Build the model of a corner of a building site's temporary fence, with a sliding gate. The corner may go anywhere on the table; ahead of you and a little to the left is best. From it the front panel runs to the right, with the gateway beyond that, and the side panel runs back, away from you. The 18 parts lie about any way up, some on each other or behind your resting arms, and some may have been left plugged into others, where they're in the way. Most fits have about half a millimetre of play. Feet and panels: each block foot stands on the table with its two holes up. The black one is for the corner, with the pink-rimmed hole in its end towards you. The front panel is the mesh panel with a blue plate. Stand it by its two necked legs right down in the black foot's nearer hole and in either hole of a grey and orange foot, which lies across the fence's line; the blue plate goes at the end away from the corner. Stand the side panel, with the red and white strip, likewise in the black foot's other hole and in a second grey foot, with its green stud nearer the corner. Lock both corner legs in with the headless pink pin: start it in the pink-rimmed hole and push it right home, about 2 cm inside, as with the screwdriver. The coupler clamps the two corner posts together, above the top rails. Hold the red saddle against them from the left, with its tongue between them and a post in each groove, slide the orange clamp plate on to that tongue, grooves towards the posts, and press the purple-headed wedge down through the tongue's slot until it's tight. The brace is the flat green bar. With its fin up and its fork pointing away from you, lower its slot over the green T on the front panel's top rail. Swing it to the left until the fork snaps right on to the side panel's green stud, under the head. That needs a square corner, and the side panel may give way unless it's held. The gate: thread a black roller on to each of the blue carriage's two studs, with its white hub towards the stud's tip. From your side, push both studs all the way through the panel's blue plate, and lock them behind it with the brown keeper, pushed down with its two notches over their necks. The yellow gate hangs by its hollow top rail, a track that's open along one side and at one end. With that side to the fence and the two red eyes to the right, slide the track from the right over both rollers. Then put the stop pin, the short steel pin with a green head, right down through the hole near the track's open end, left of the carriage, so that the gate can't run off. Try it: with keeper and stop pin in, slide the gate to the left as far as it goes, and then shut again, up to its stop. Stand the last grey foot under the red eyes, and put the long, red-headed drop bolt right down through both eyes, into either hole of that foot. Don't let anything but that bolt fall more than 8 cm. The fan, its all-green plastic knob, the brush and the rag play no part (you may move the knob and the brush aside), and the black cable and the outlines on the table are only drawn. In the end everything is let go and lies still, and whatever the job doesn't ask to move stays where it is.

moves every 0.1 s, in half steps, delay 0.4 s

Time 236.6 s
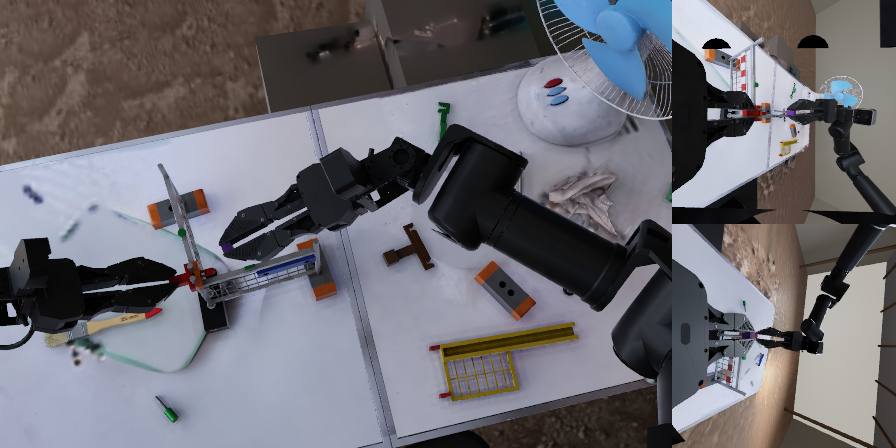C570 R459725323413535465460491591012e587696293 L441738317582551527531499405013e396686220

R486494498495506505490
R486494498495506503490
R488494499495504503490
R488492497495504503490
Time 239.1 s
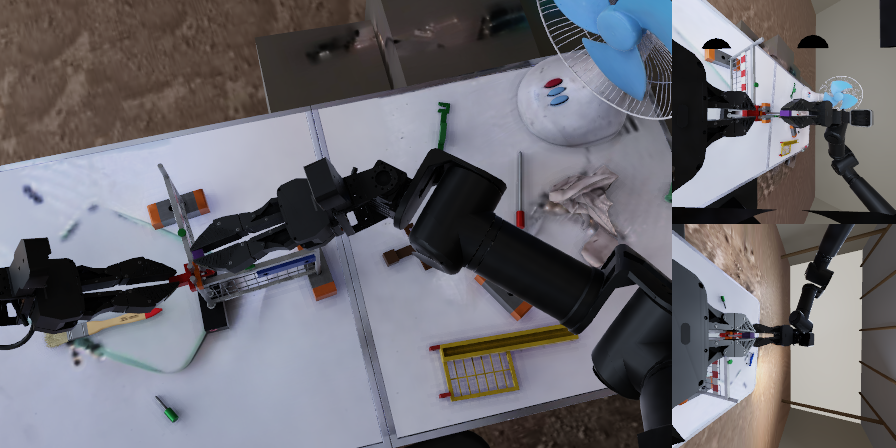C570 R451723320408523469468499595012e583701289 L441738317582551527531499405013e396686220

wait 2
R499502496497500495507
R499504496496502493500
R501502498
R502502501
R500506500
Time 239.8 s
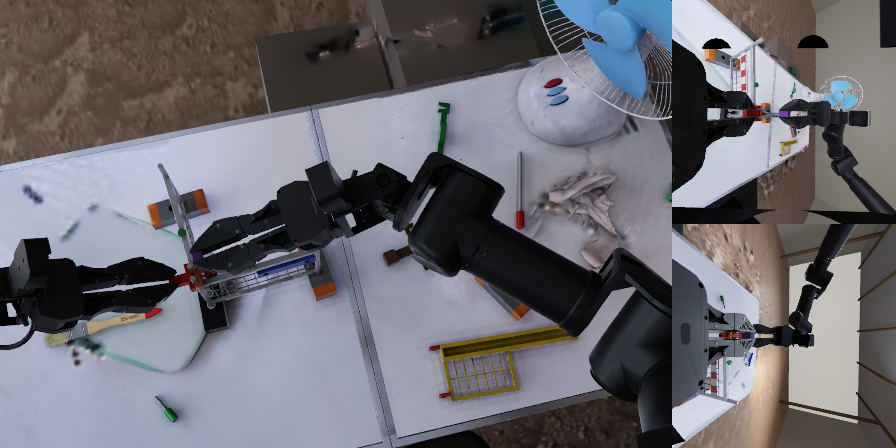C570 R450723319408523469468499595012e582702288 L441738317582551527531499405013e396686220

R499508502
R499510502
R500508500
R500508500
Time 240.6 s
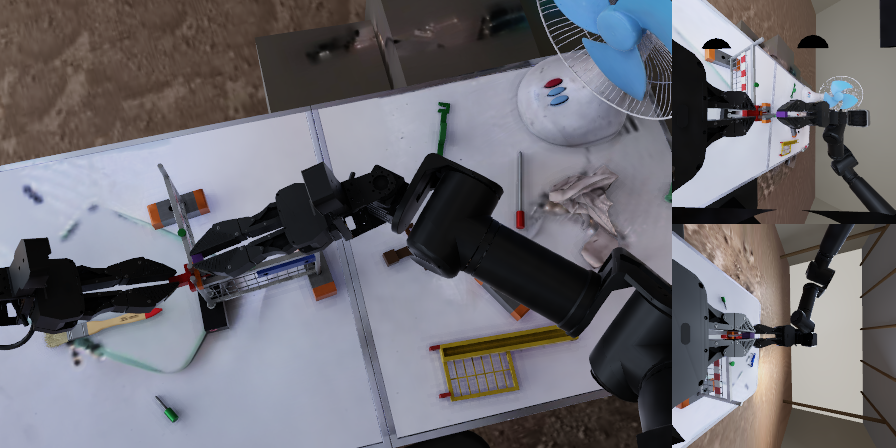C570 R450725319408524469469501595012e582702288 L441738317582551527531499405013e396686220

R501504498
hold
hold
R499508498500500500490
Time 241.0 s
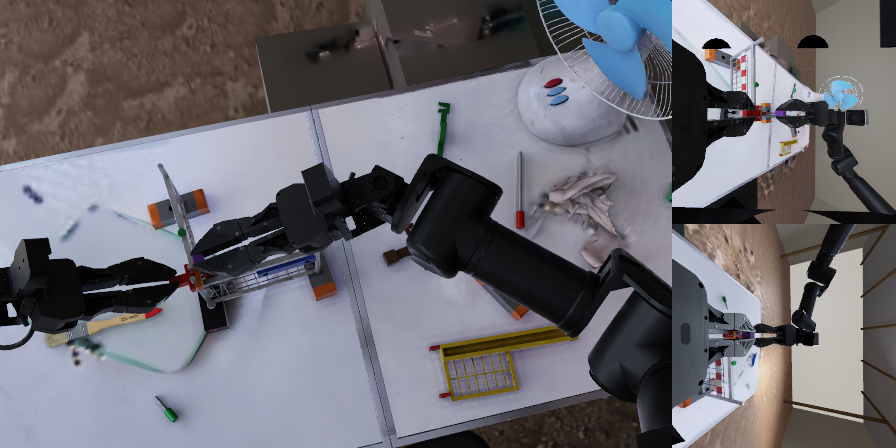C570 R450726320408524469469501595012e582702288 L441738317582551527531499405013e396686220

R498514499
R498518499
R498518499
R498518499
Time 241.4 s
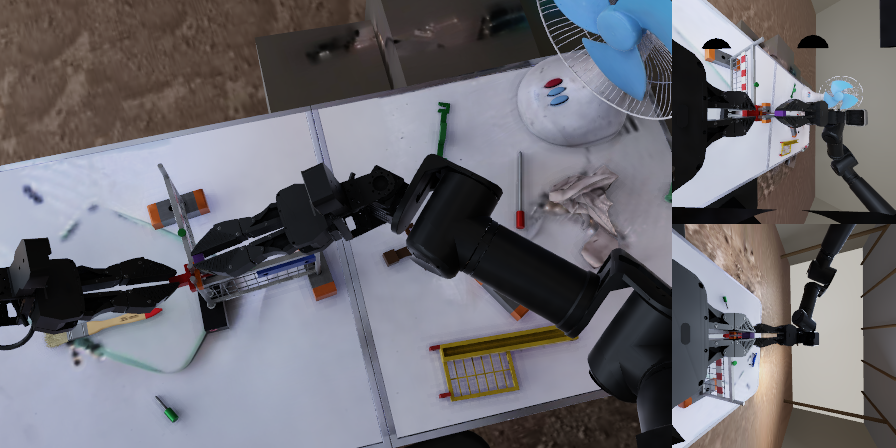C570 R450726320408524469469501595012e582702288 L441738317582551527531499405013e396686220

R498518499
R498516499
R500514500
R500514500
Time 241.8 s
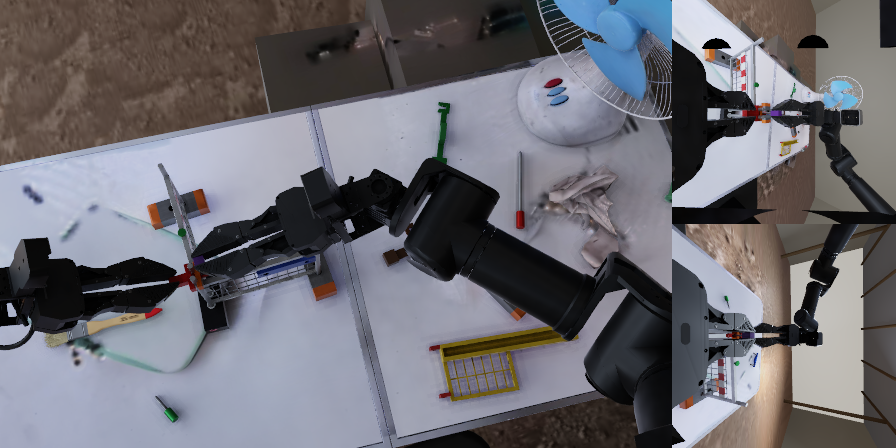C570 R450729320408524469469501595012e581703287 L441738317582551527531499405013e396686220

R500514500
R500514500
R500516500
R500520500
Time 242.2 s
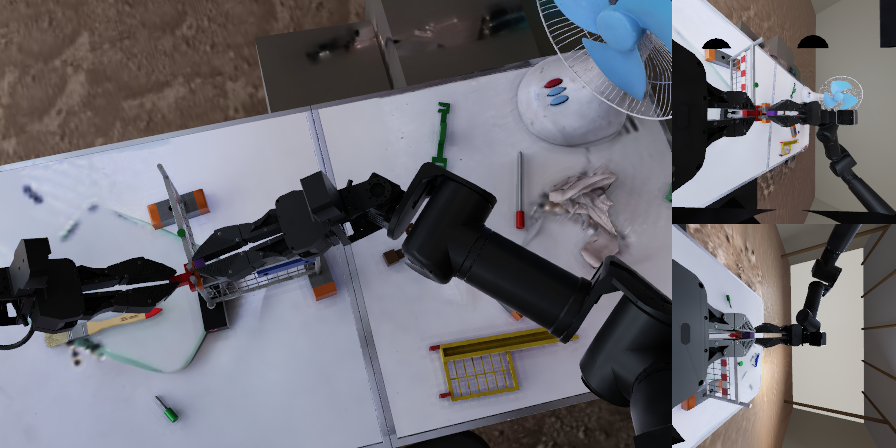C570 R450732320408524469469501595012e580703287 L441738317582551527531499405013e396686220

R502522501
R502522499
R502522499
R502522499
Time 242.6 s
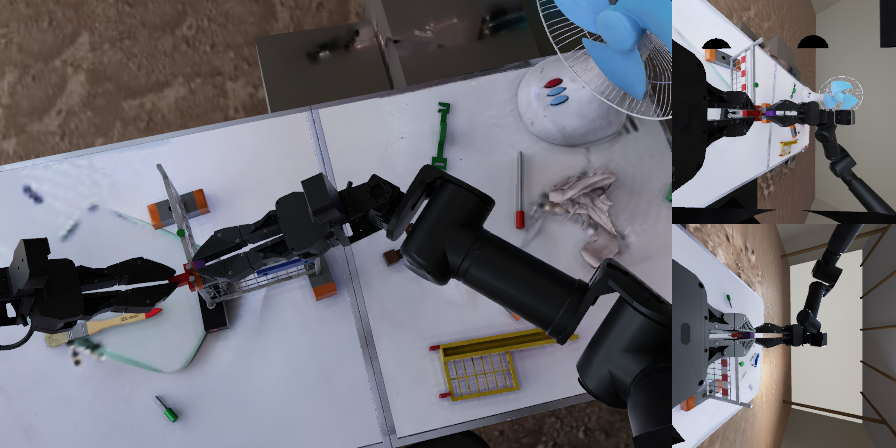C570 R449733320408523469468500595012e579704287 L441738317582551527532499405013e396686220

R502522499
R502522499
R502514499
R502506501
R502506499
R502508499
R502508499
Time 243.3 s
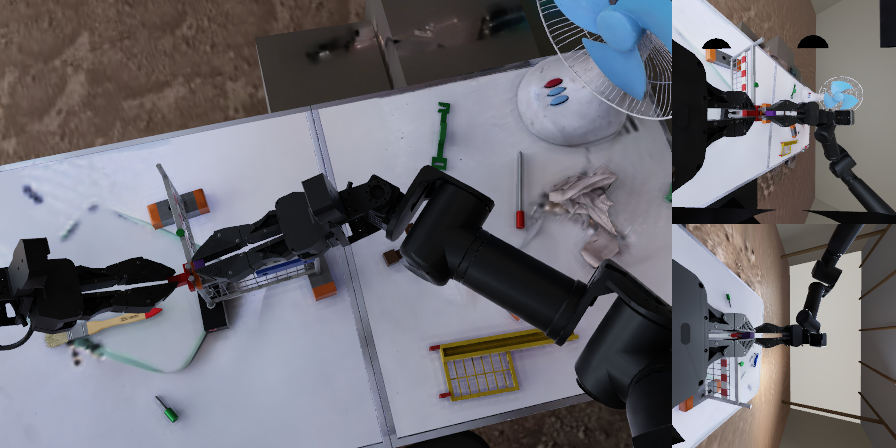C570 R449733320408523469468500595012e579704286 L441738317582551527532499405013e396686220

R502506499
R502506499
R502508501
R502508501
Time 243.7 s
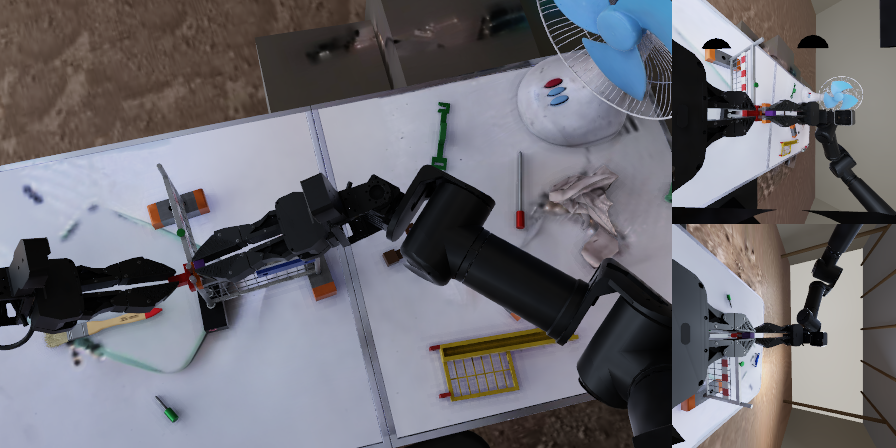C570 R449733320408524469469501595012e579704287 L441738317582551527531499405013e396686220

R502506501
R502506501
R502506501
R502506501
R502506501
R502506501
R502506501501500498514 L500500500500498500514
R502506501501500498510 L500500500500498500510
R500504500501500498508 L498500499500500500508
R498494501 L493504502
R498494501 L493504502
R498492501 L493502502
R498492501 L494502500
R498492501 L494502500
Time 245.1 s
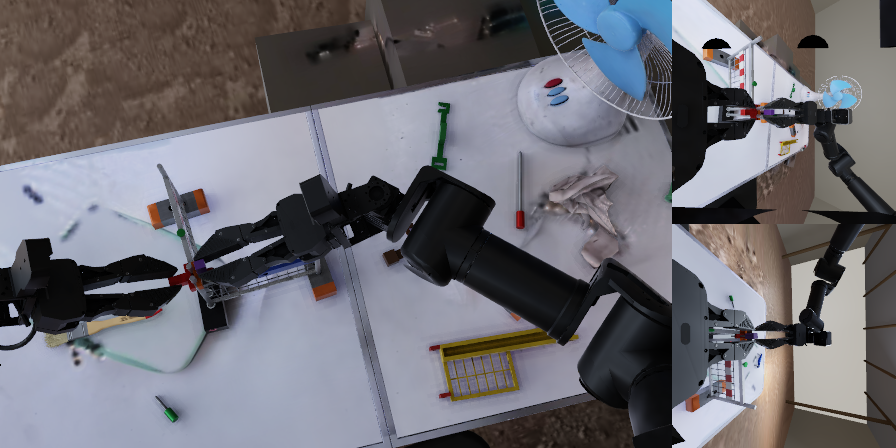C570 R450735319408525469469502595021e579704287 L442738317582551526531499405021e396686220

R498492501 L493502502
R498492501 L493502502
R498492501 L493502502
R499494502 L494502500
R499494502 L494502500
R500494500 L494502500
R500494500 L491502502
R499496502 L491504502
L494502500
L496502501
L496502501
L496502501
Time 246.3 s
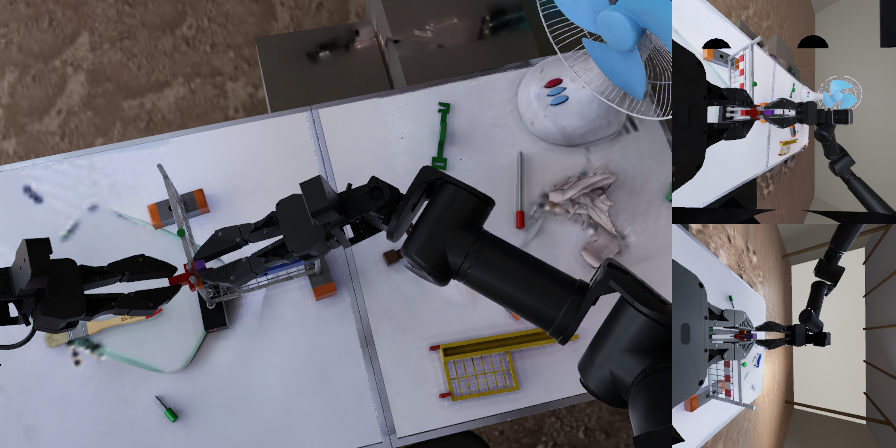C570 R450734319408525469468501595021e579704287 L442738317582551526531499405021e396686220

L496502501
L496502501
L496502501
L496502501
L496502501
hold
R514496504 L486492496
R527492509 L475484493
R532494511 L473482493
R520500503 L484488498
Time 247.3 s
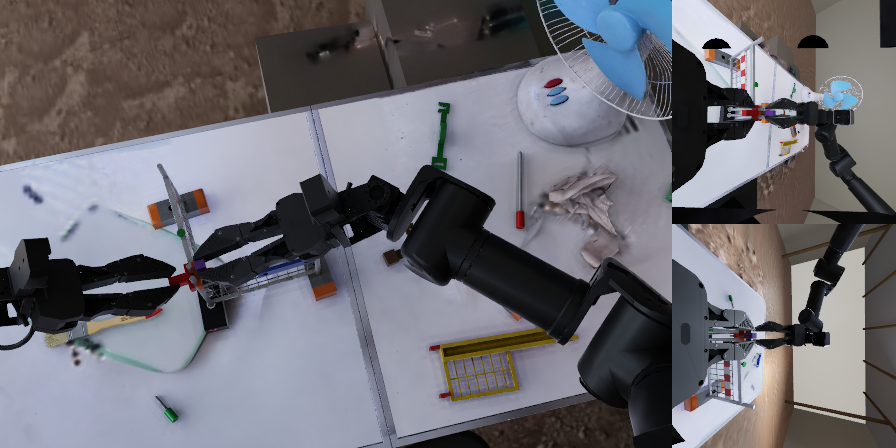C570 R450734320408525469469501595021e580704287 L441738317582551527531499405021e396686220

R515500500 L488490497
R515500500 L486490496
R515500504 L486490496
R514500502 L488490499
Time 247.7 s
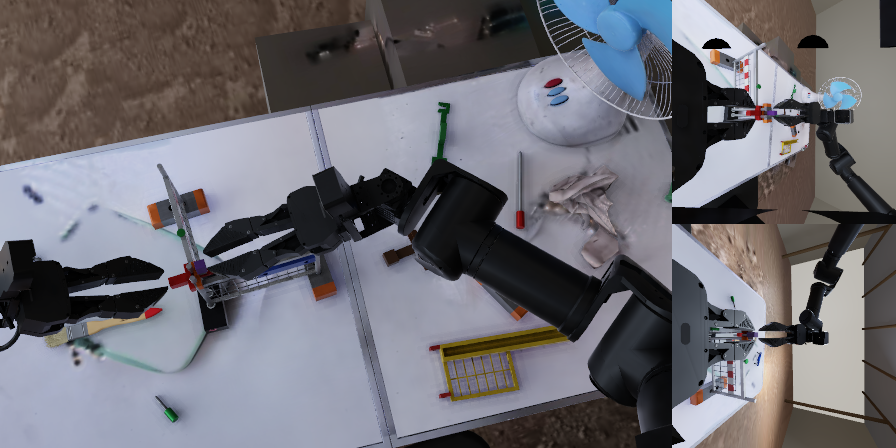C570 R454732322408525470469501595021e582703287 L437736316582551527532499405021e395685219

R512500501 L490490497
R514500502 L490490499
R512500501 L490492497
R510500501 L492492498
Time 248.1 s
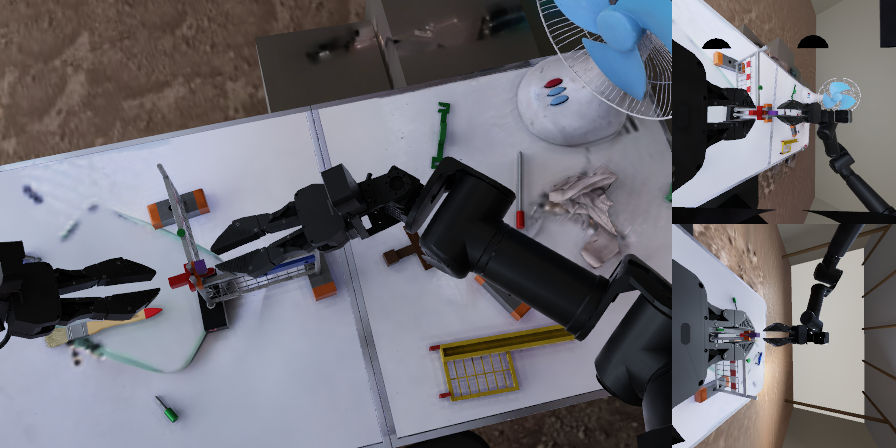C570 R456732322408525469469501595021e584702287 L435735315582551527532499405021e394684218

R507502498 L494494498
R505502497 L498496499
R503504497
R501504496
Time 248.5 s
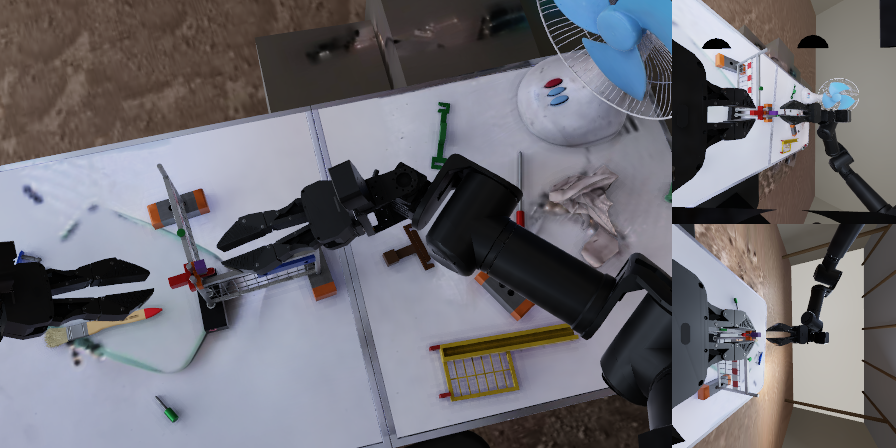C570 R458731323408525470469501595021e586702287 L433734314582551527532499405021e394684218

R501504496
R501504496
R502504499
R501502498
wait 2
R525500517497514495509 L499498512515498506500
R548498536494530490509 L498496522530496512500
R565500542495536488507 L499498518530496512500
R564498538495534488500 L503502513524498511500
R563498535495534488500 L503502513524498511500
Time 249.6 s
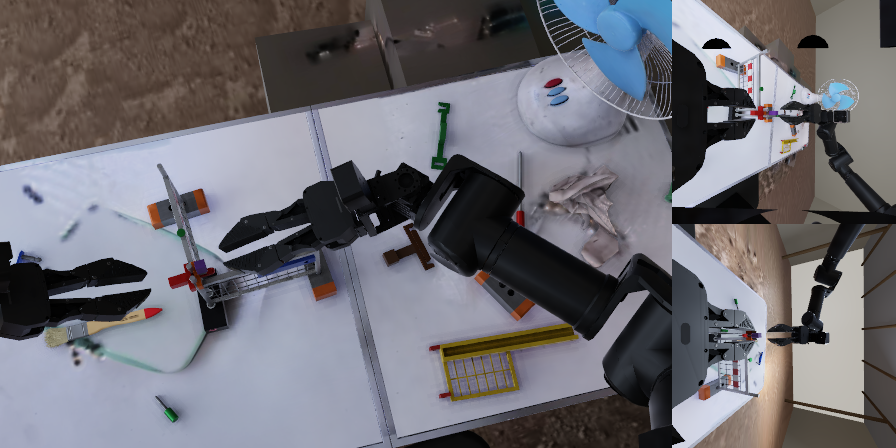C570 R459731323408525471470501596022e588702286 L433733315581551528532502405021e394683217

R562498539495534488500 L500502515524498511500
R563498537495534488500 L500502516527496513500
R562498539495534488500e541492471 L499502520531496515500
R563496537495534488500e532494471 L501502519530498512500
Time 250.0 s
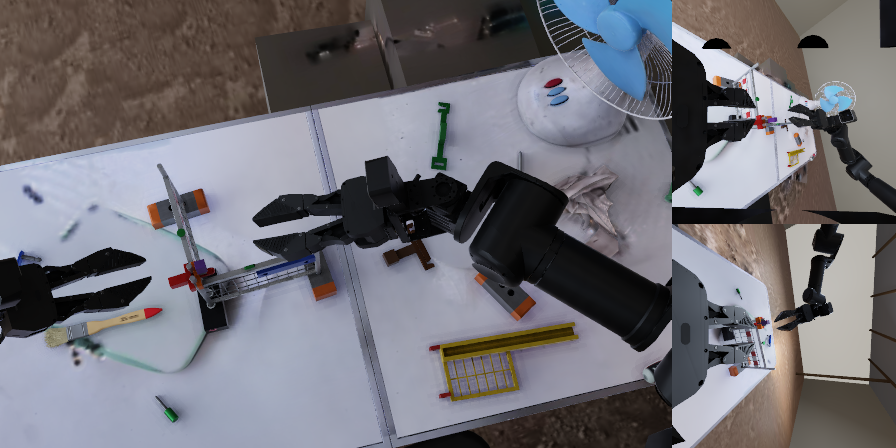C570 R470731333405532494496507600029e601699282 L432732319576551541533524409021e393684214

R562496539493536488500 L499504518528496512500
R562496539495534488500 L499506520528496512500
R562496539495534488500 L499504518529496514500e510520492
R560500539495534488500 L498504522531496515500e512524495
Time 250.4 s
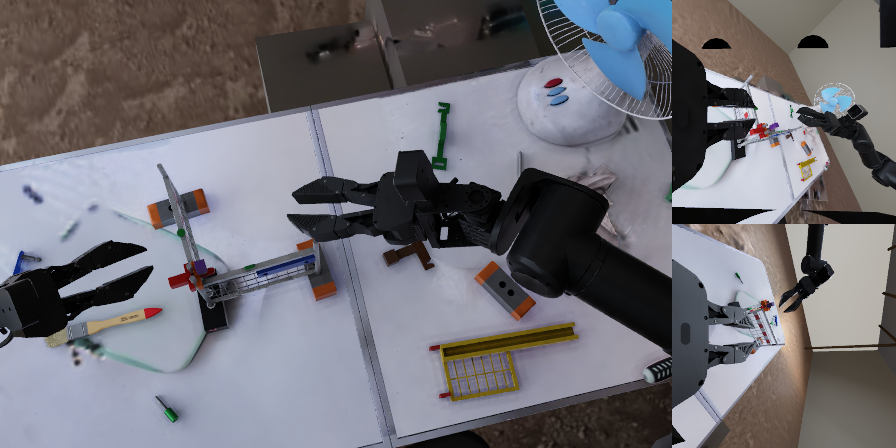C570 R483730341410540516522510597029e611696278 L432731323570548553531546417021e393684212

R558502540495534488500 L502502523534496513500
R556512540494534490500e492520481 L500504523534496513500
R552518537494536492500e483528479 L499506520532496513500
R549532534493536494500 L497508520528496512500
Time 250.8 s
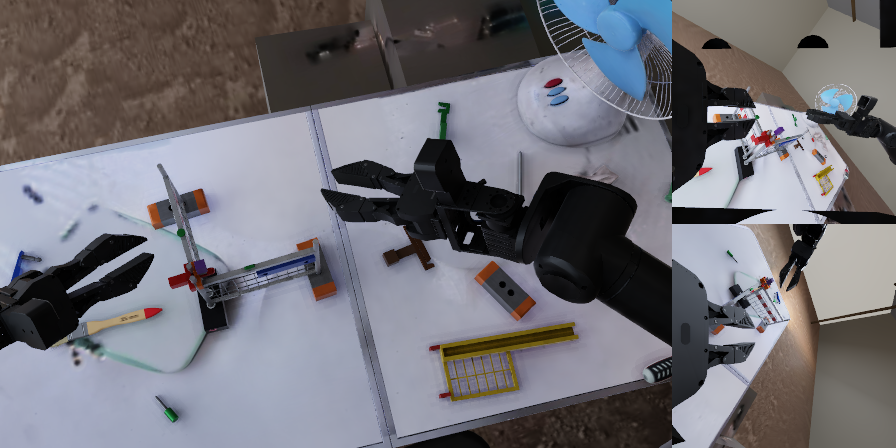C570 R495730350421548537547511588029e615695274 L432731328564542565527566430021e394687211

R547538535494534492500 L499510518526496511500
R528530520495522495500 L499508512515498506500
R524532519495522497500 L499510512517498507500
R536544528495530497500 L497512520528496512500
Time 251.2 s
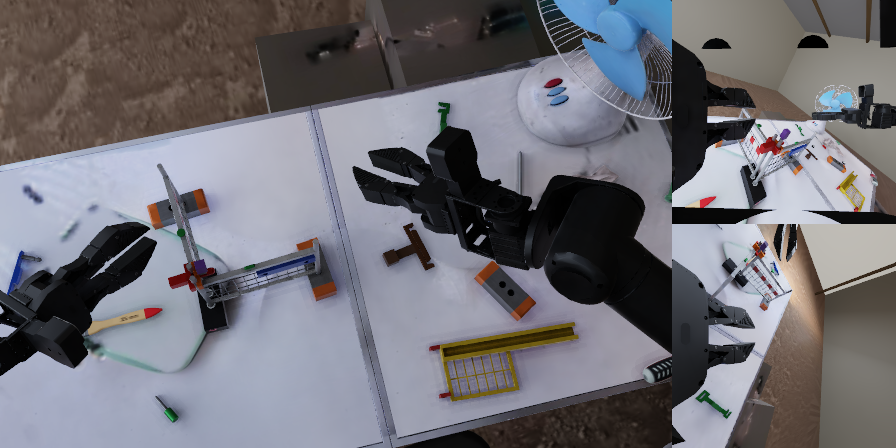C570 R507733359436555554569509572029e614698271 L432731332559531575521584449021e396690211

R526538519494522498500 L500510515519498507500
R528538520495522497500 L499518510515498506500
R539544531495530495500 L496520514521496508500
R525532521497522497500 L499518510514498504500
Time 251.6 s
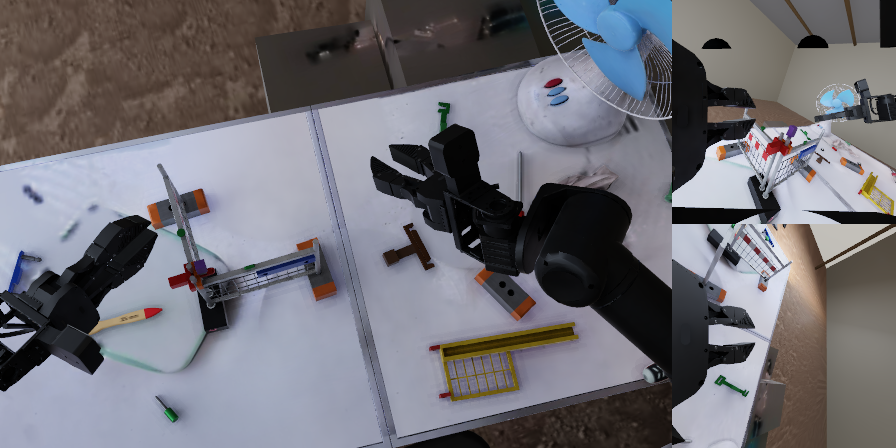C570 R514739364450559563582508557029e610702269 L432733336555522580515592464021e398692213

R523532521497522497500 L499520510513498506500
R535542530495530497500 L498522514518498509500
R523536521494522498500 L501518511513498506500
R523534523495522497500e458520495 L498532516519496507500
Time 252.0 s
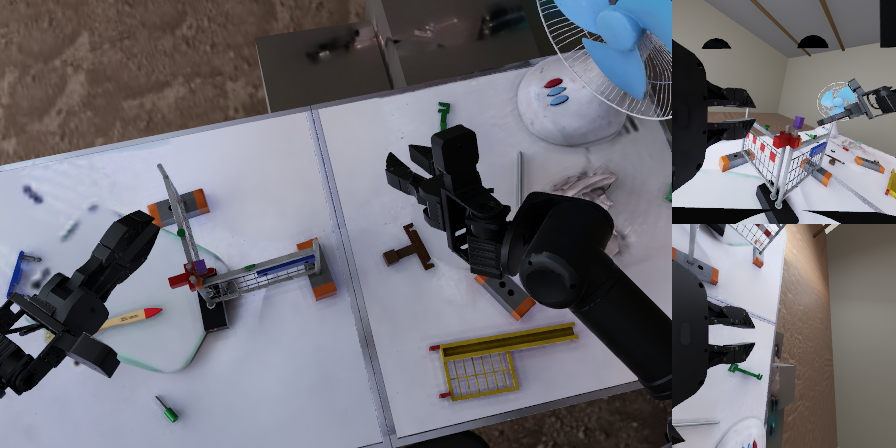C570 R521748369464563569591507541029e604707266 L432735338553514583510597478021e401695215

R537540533495530495500e447522498 L496548522530496512500
R522532520496522499500 L501546513518498509500
R523528523497520497500 L496520507
R530530527497524495500 L495504503
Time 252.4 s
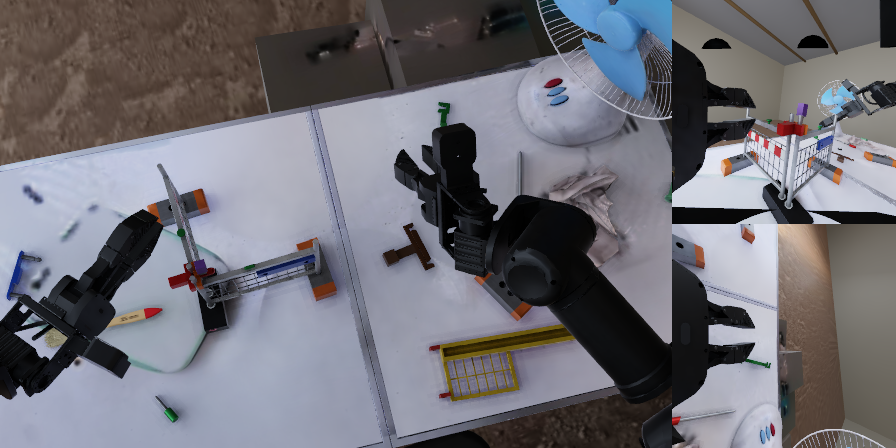C570 R528755374478566572597506525029e598710265 L431739341552506585505599490021e403697218

R526532526497522497500
R513518514498512499500 L502504501
R513514512498512499500
R515514514499514498500 L502504501
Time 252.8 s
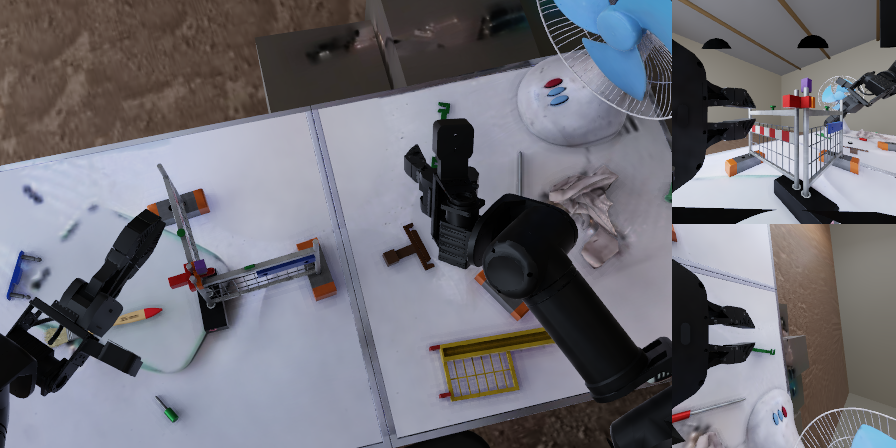C570 R534762378492568573600503508029e590713265 L431744343551499586500600501021e407699223

R511516513499512498500
R509512513498508499500
R508510508498506499500
R508506508500506500500
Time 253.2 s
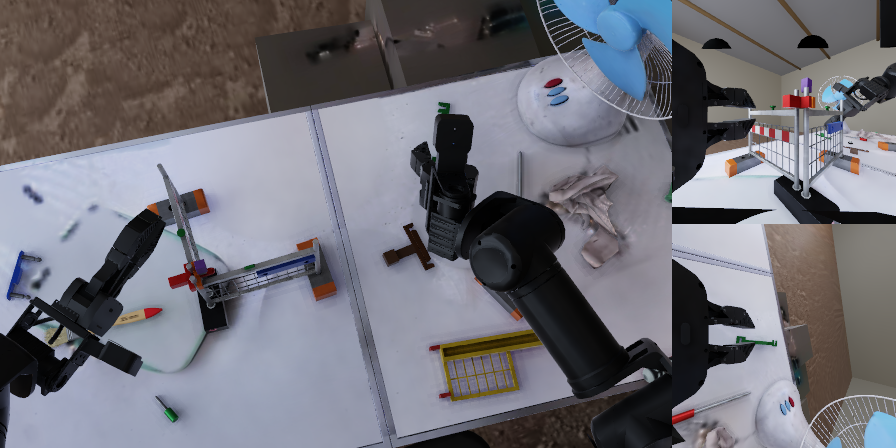C570 R538766381501570572600501497029e585714267 L431744343551499586500600501021e407699223

R506506508500506500500
R506506508498506499500e500494515
R506506508498506499500e502492517
R506504508501504498500
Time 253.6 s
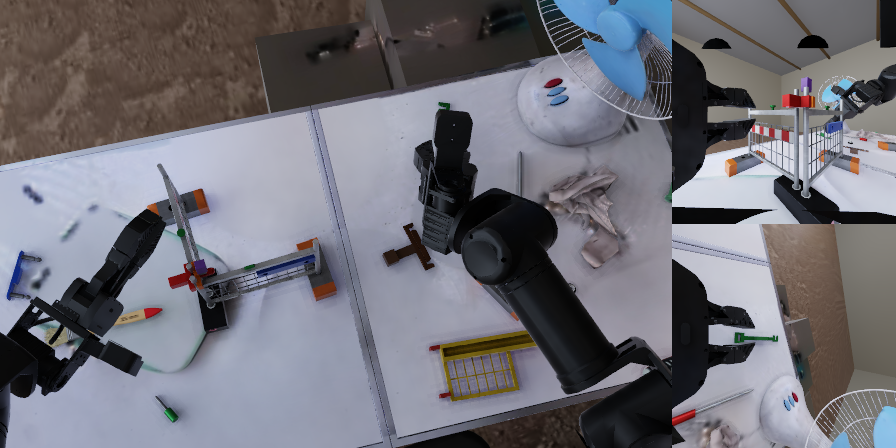C570 R540769383506570571600500491029e582714268 L431745343551499586500600501021e407699223

R501502502
hold
hold
hold
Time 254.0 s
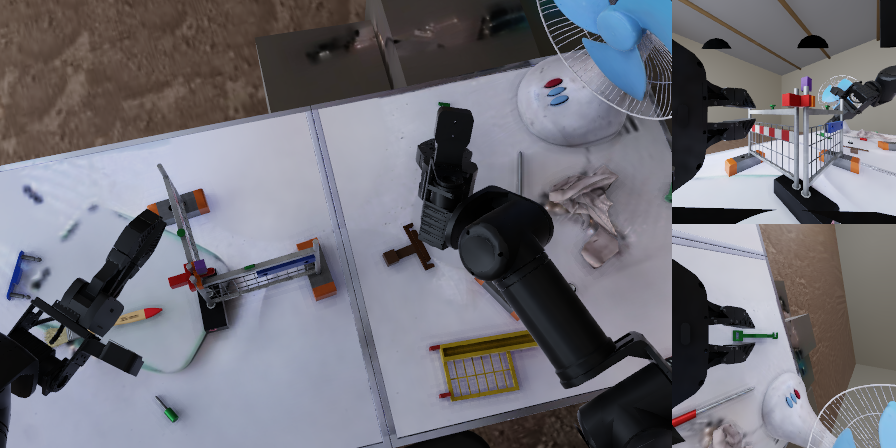C570 R541770384509571570599500487029e582714270 L431745343551499586500600501021e407699223

hold
hold
hold
hold
R501512511
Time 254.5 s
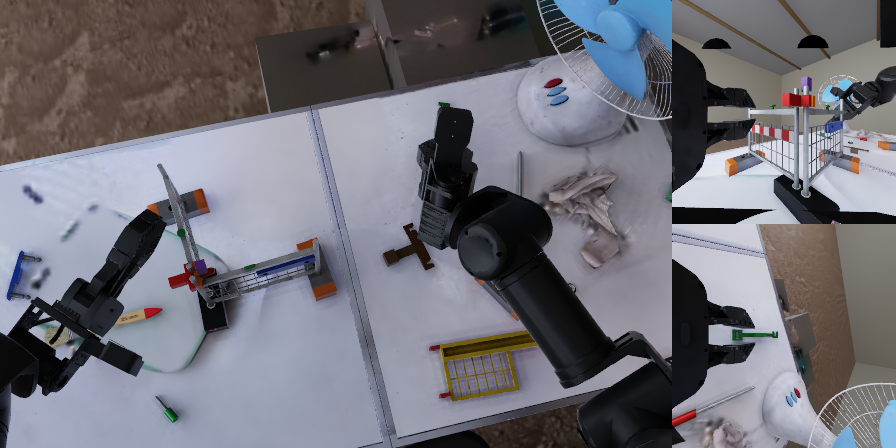C570 R541771384510571570599500486029e581714270 L431745343551499586500600501021e407699223

R501520519
R501520519
R499514512
R499512510
R499510510
R501508511e505492514
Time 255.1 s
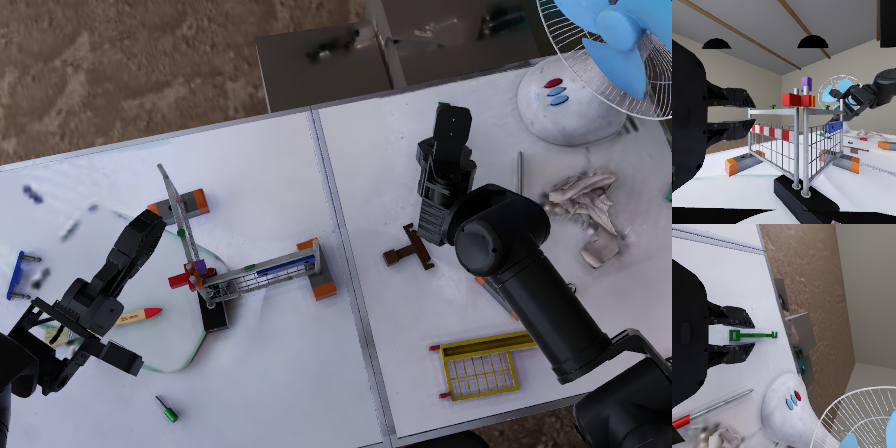C570 R541773387510571570599500487029e580713271 L431745343551499586500600501021e407699223

R500506506e507492512
R504506507
R504508507
R504508509
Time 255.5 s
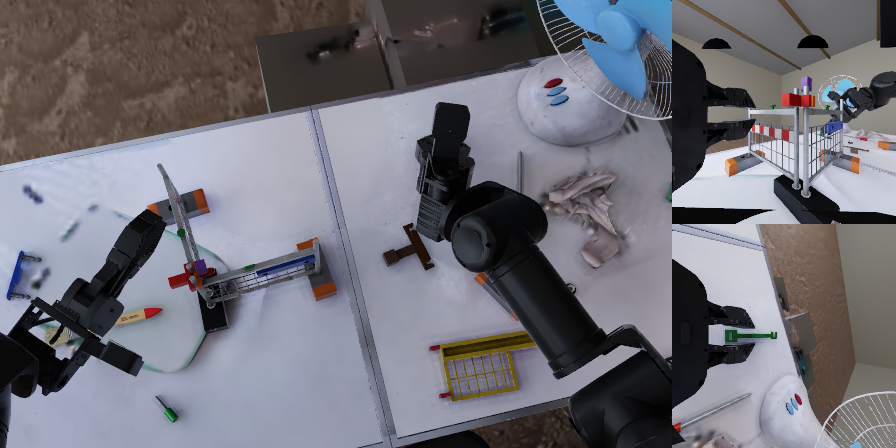C570 R541775389509571570599500486029e579713273 L431745343551499586500600501021e407699223

R502506507
R499502504500500500470
R498500501500500500470
R498500499500500500479
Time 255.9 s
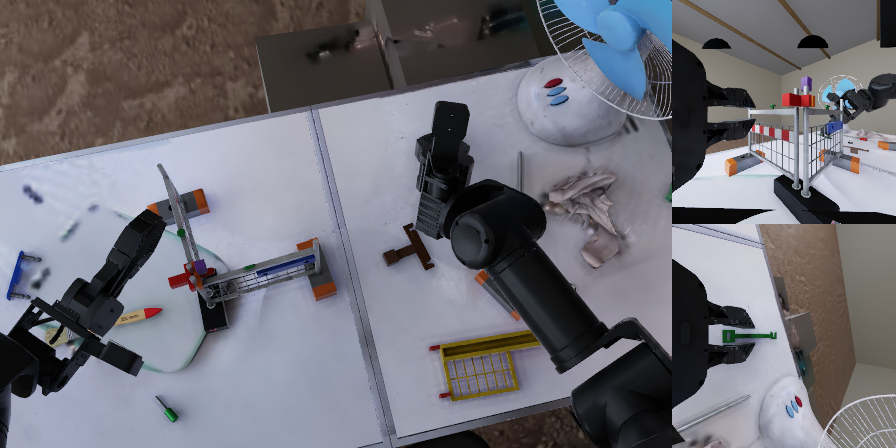C570 R542777390510571570599500486029e579712275 L431745343551499586500600501021e407699223

R500500500500500500491
R500500500500500500491
R500500500500500500491
hold
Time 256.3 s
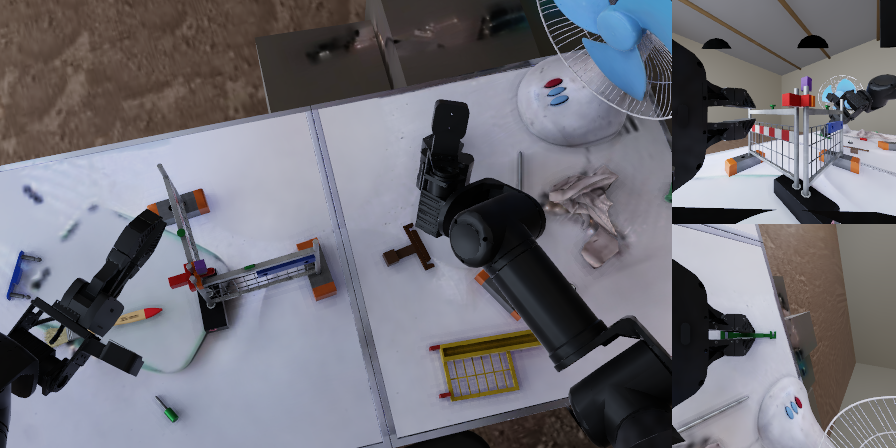C570 R542777391510571570599500486010e579711275 L431745343551499586500600501021e407699223

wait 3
R501476498 L511498513
R499452498 L524496527
R489444480498492501491 L522494527
R478452459491484504491 L511496520
R477462453491484504491 L505500514
R477460455491484502491 L507500512
R473464447489482501491 L505500512
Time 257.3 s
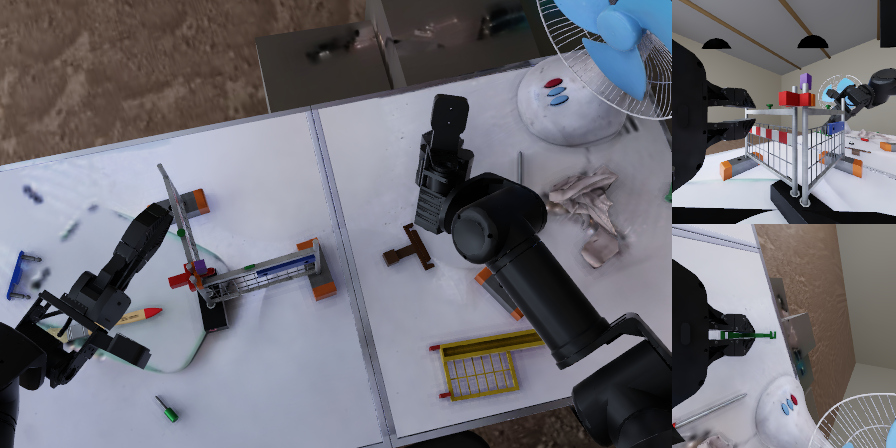C570 R540771390509571570599500488010e580711275 L434744346551499586500600501021e408699225

R473460447491482504491 L505500512
R486474467495490503491 L502500507
R481476470493492502491
R467470460487490503491
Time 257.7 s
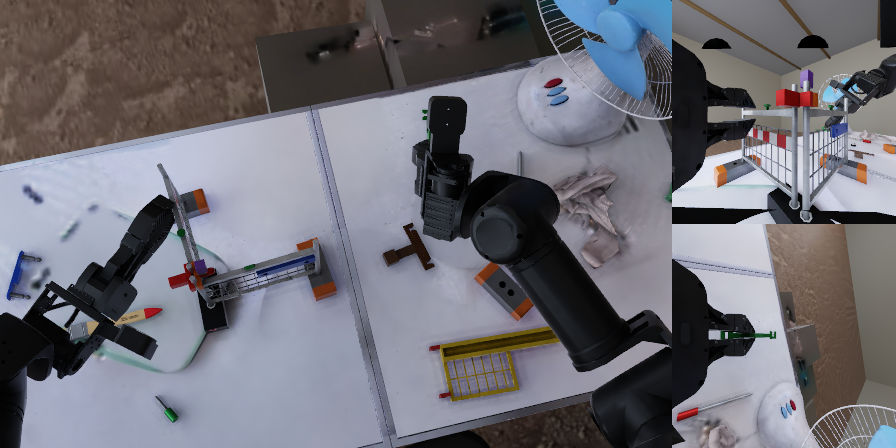C570 R534764380499577564600501500010e585711274 L436744349551499586501600501021e410700228

R457460460486490505491
R449454474486496507491
R441458480484500506491
R438458486483502508491
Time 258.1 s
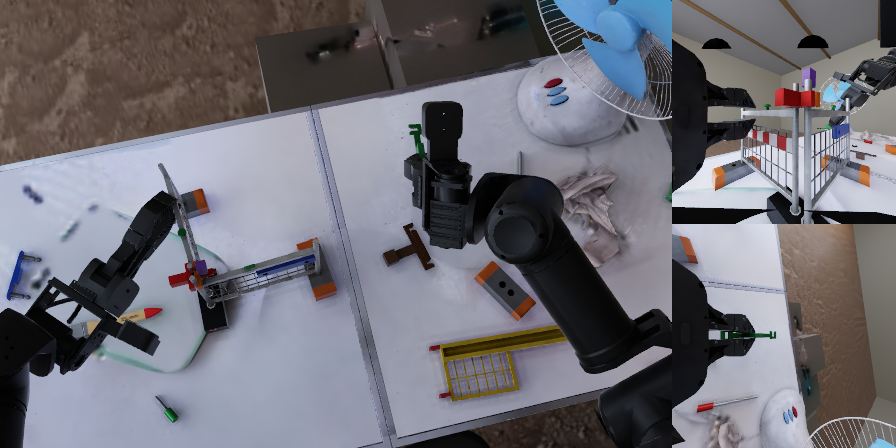C570 R529759371493581558600503508010e586711273 L436744350551499586501600501021e410700229

R437462489481506508491 L500500500498500499479
R435462495480510505491 L500500500498500499479
R429462496480510507491e481456563 L500498500501500498486
R453474498488506505491e519460555 L500502500500500500491
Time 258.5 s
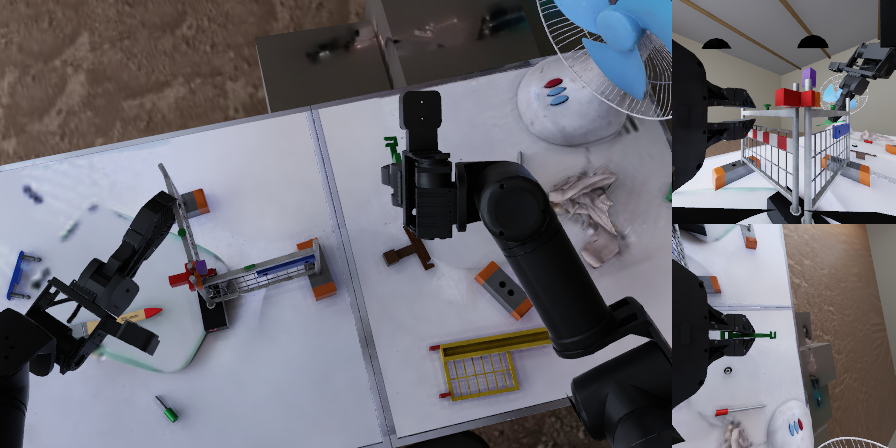C570 R519751364489587548599507510010e578710277 L436744350551499586500600501021e410699229

R472482497497502495491 L500502500500500500491
R449482480496500499491 L500502500500500500491
R440476478
R445482473507494498491
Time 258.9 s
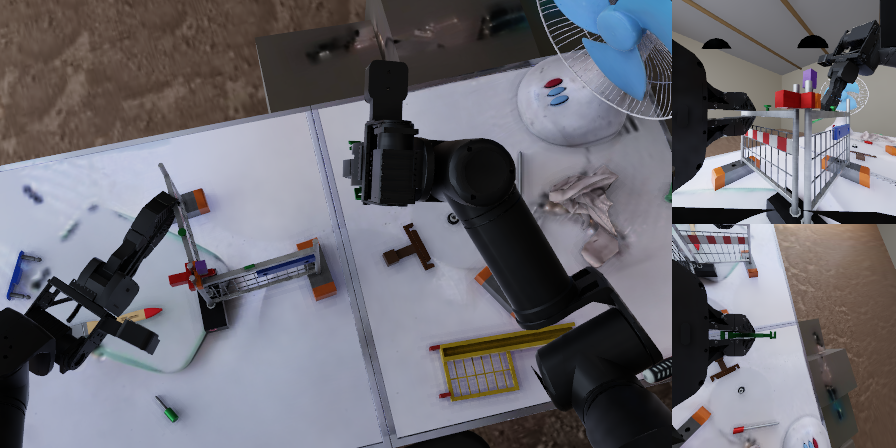C570 R506744362486592536599514502010e569705286 L436744350551499586501600500010e410699229

R443484464515490498491
R443488458517488498491e492500500
R442494454517488498491e494502498
R444494454522486495491
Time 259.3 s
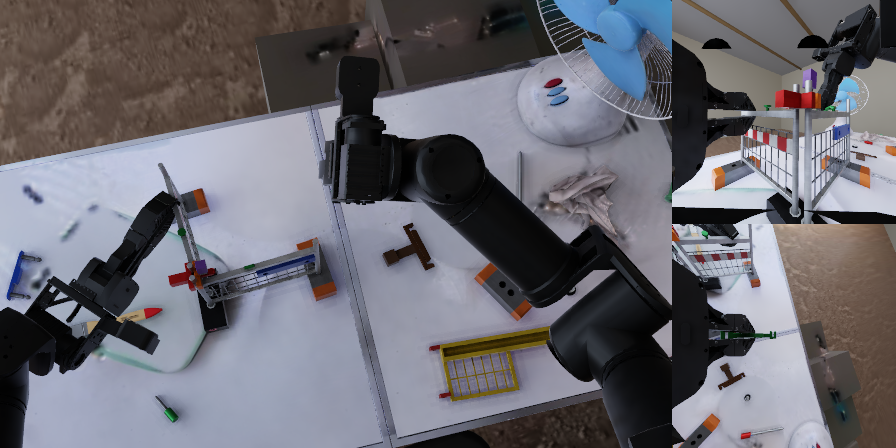C570 R496741358487593535599513501010e571699293 L436744350551499586501600500010e410699229

R442492452521484497491
R440494447521484497491 L502502499500502500491
R443498450521486497491 L504500499500504500491
R445498448519486497491e479504494 L506500502
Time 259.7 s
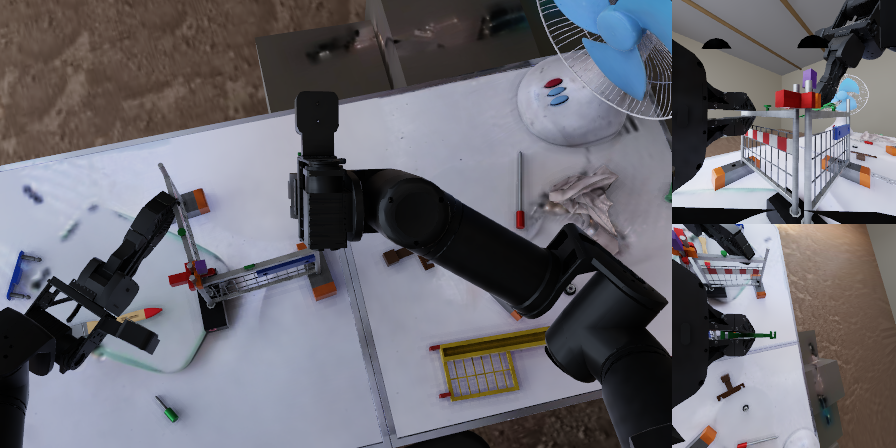C570 R485738351486588545599510510010e569699293 L436744350551499586501600500010e410699229

R466500466511492499491e491496504 L504500501500504500491
R471496476511492499491 L504500499
R472494480513492499491 L504502499
R470498473509492498491 L504502499500504500491
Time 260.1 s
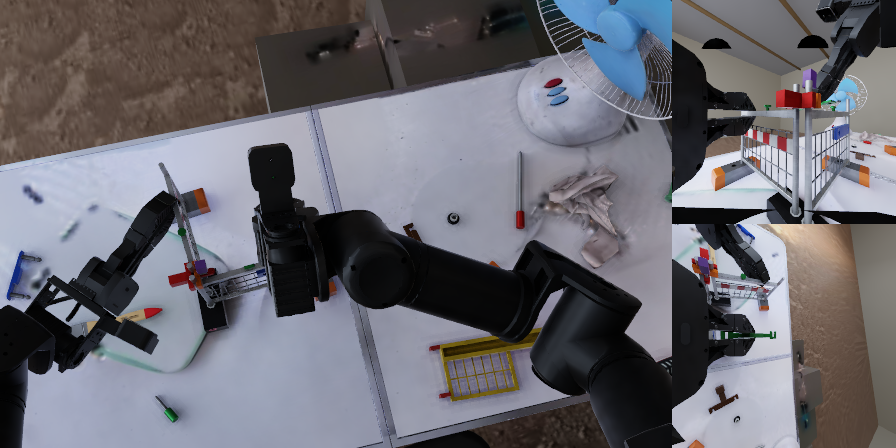C570 R474737343483580558598506520010e565702290 L436744350551499586501600501010e411699231

R477498479506494500491 L504500499
R483498485506496500491 L504502499
R487498488506498500491
R487498488e496492509
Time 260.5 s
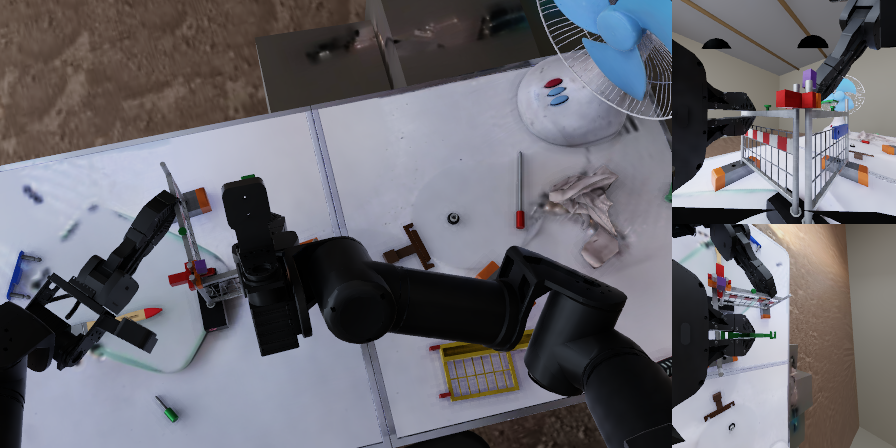C570 R468736338481575563597503526010e562702290 L437744350553499585501600501010e411698232

R490500489502496501491e499490512
R493498496504496499491 L504500499
R493500494
R490498491504498499491 L502502499498502499491
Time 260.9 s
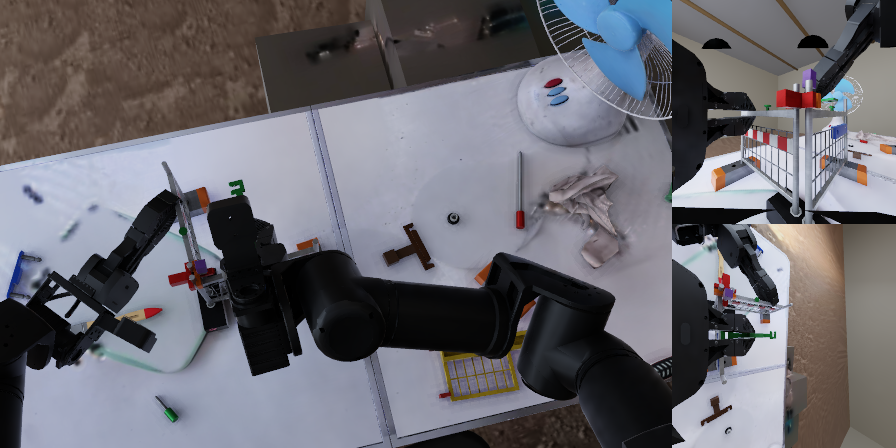C570 R465736335480573566596501528010e560702289 L437744351554499584501600501010e411698234

R495500497
hold
hold
hold
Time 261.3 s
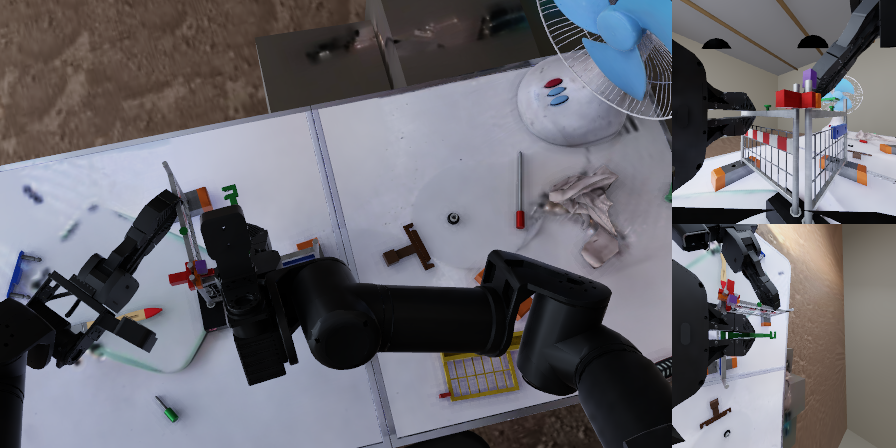C570 R463735333479571567595500530010e559701290 L437744351554499584501600501010e411698234

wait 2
R500504500
R500508500498500501491
R501512498
R502510499
R504506499
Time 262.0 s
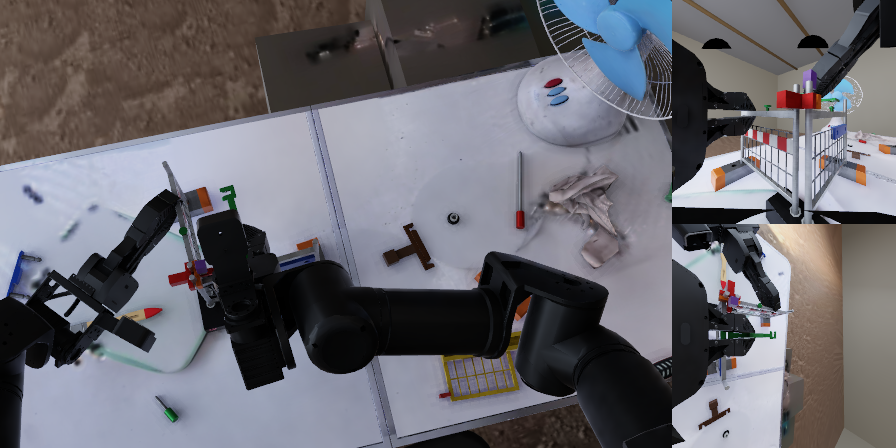C570 R463735333479571568595500530010e559701290 L437744351554499584501600500010e412697234

R504504499
R502504499
hold
hold
